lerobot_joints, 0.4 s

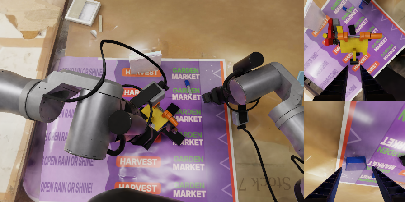R joints -65 -41 60 -65 -69 62 98, 509 -161 48, 17 10 -98, -49 87 1, 77. L joints -75 55 -57 -133 71 89 31, 308 62 218, 26 -19 -95, -58 -82 0, 31. Camera 153 -4 862, 34 7 -94, 21 -98 0
{"right_j1.pos": -65.3, "right_j2.pos": -40.8, "right_j3.pos": 60.3, "right_j4.pos": -65.0, "right_j5.pos": -68.8, "right_j6.pos": 62.0, "right_j7.pos": 98.0, "right_grip.pos": 75, "left_j1.pos": -74.7, "left_j2.pos": 55.1, "left_j3.pos": -56.7, "left_j4.pos": -133.0, "left_j5.pos": 71.0, "left_j6.pos": 88.9, "left_j7.pos": 31.2, "left_grip.pos": 30}

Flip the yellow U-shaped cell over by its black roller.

{"right_j1.pos": -65.4, "right_j2.pos": -40.8, "right_j3.pos": 60.3, "right_j4.pos": -65.0, "right_j5.pos": -68.8, "right_j6.pos": 61.9, "right_j7.pos": 98.0, "right_grip.pos": 75, "left_j1.pos": -74.0, "left_j2.pos": 53.8, "left_j3.pos": -58.2, "left_j4.pos": -131.2, "left_j5.pos": 69.3, "left_j6.pos": 88.3, "left_j7.pos": 32.0, "left_grip.pos": 31}
